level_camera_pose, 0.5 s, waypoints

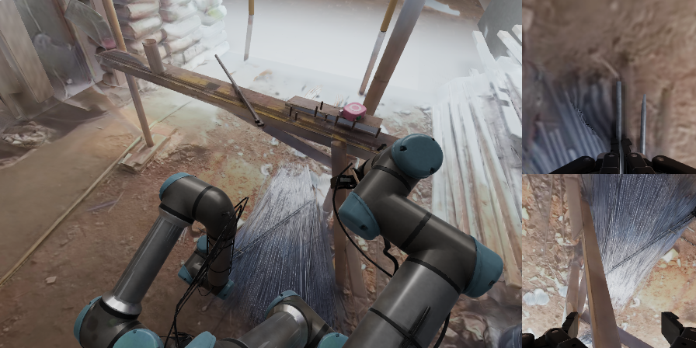R 267 554 461, 1 87 50, -100 1 0, 87. L -195 1283 510, 5 100 3, -62 0 78, 6. Camera 1284, 1 74 67, 100 -2 0
R567638365501587550400501500087 L451821378505600503438500578006

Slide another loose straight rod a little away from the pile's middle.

L450820369505600504438500578000
